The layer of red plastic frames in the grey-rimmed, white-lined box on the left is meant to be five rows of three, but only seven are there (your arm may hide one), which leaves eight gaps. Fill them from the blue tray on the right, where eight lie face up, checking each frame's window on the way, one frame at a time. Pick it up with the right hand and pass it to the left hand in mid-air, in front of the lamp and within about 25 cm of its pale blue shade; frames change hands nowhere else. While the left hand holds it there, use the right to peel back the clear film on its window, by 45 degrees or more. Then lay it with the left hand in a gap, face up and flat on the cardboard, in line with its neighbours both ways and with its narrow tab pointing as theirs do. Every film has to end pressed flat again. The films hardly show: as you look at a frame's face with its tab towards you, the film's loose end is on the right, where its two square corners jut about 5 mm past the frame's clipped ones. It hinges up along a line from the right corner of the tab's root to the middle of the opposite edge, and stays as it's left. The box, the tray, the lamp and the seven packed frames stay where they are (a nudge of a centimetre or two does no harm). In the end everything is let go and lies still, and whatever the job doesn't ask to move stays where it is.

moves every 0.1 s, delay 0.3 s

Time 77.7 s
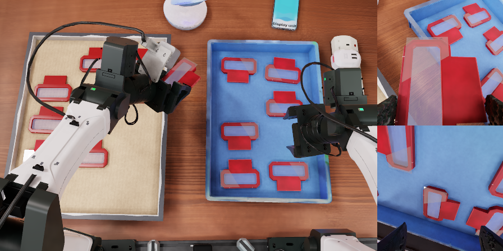C572 R555694310472594520513524404060 L493684338559568542574475438070

R531517462486508491500 L465507513498471506490
R526518467486508491500 L458508515497469506490
R521520472486508491500 L454508517498467506490
R514522478489506494500 L448507518498466506490
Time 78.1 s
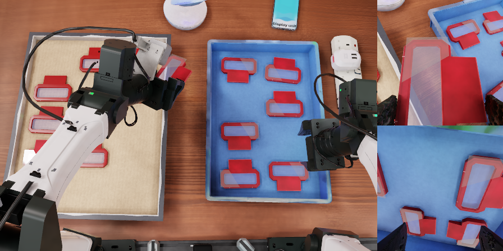C572 R564698301479597510507512401060 L488684340549570551584476451070

R509526480491505496500 L445507518498466507490
R506520483493503498500 L444505519498466507490
R504514485495503499500 L444504519499466507490
R503510487496502500500 L444502522499466507490
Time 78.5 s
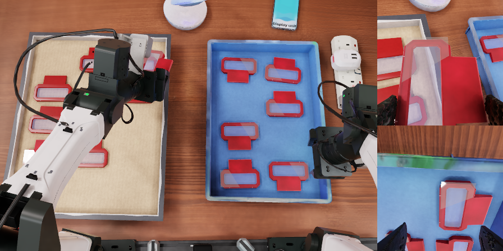C572 R570702296487599502503502400060 L478685346532573560595479475070

R502509487496502500500 L444502524499465507490
R502508488496502500500 L443505523499465507490
R502508487496502500500 L443506522499465507490
R502508487496502500500 L443506520499465507490
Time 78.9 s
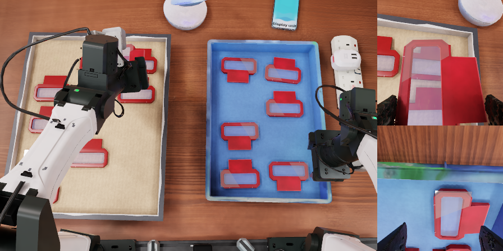C572 R570704296488599500502500400060 L463685351510575566599484503070

R502508487496502500500 L445506519499466507490
R502505491497502500500 L447508517499466507490
R501502495 L449510516499465508490
R501501497 L451511514500465508490
